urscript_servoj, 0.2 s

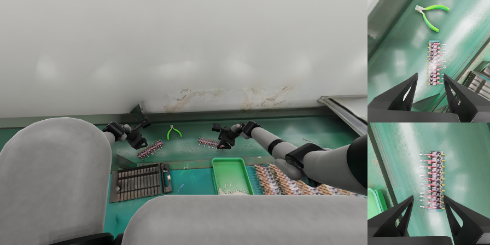R joints -24 15 -22 -52 -27 7 -59, 567 -154 28, 10 43 -90, 97 -26 -2, 67. L joints -9 40 -16 -90 -6 34 -50, 540 271 74, 30 -33 -89, -77 -64 -2, 59. Torso joints 708. Base. Camera 63 59 712, 70 -1 -72, 0 -100 1
servoj([-0.4137, 0.2677, -0.3905, -0.9156, -0.4723, 0.1242, -1.0239]) # right
rq_move(66) # right
servoj([-0.1515, 0.6988, -0.2755, -1.5765, -0.1053, 0.5924, -0.8648]) # left
rq_move(89) # left
set_torso([0.708])
set_base([0.000, 0.000, 0.0000])

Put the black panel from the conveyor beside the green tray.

servoj([-0.4138, 0.2665, -0.3886, -0.9136, -0.4739, 0.1227, -1.0239]) # right
rq_move(63) # right
servoj([-0.1433, 0.7069, -0.2743, -1.5943, -0.0964, 0.5981, -0.8648]) # left
rq_move(85) # left
set_base([0.000, 0.000, -0.0001])
